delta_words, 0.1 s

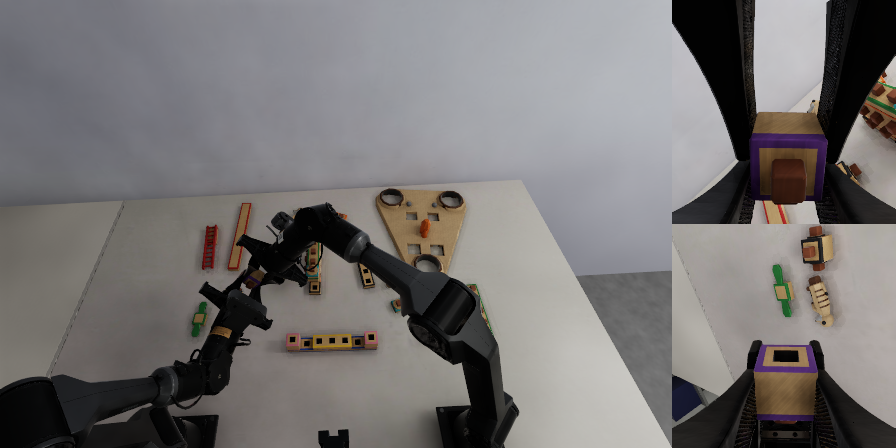R -189 655 376, -65 76 -1, 73 63 -25, 31. L -209 679 376, 18 17 97, 74 62 -25, 31. Camera 887, -2 79 62, 100 3 0

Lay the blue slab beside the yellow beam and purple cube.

R right 1 down 2 near 1 tipaway 0 close 31 L right 0 close 31
